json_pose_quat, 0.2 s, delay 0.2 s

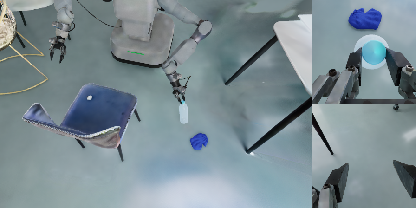R 540 -416 530, 76 -12 -64, -15 -99 0, 66. L 510 488 277, 46 52 -72, 75 -66 0, 30. Camera 1358 371 1610, -51 -5 -86, -19 98 6
{"right": {"position": [0.540, -0.416, 0.530], "rotation": [0.035, 0.904, -0.069, 0.421], "gripper": 0.066}, "left": {"position": [0.510, 0.488, 0.277], "rotation": [0.156, -0.845, -0.381, -0.342], "gripper": 0.030}}

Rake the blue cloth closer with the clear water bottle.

{"right": {"rotation": [0.034, 0.904, -0.068, 0.421], "gripper": 0.067}, "left": {"position": [0.567, 0.555, 0.275], "rotation": [0.150, -0.850, -0.346, -0.369], "gripper": 0.000}}
